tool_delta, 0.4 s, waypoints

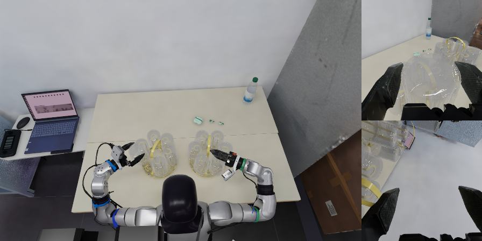R 120 823 372, -89 8 45, -22 -94 -27, 81. L -216 828 395, 73 15 67, 68 -2 -73, 70. Camera 1128, -2 83 55, 100 3 0

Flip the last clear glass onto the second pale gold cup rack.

R499499500500499503501 L481491505504498499485
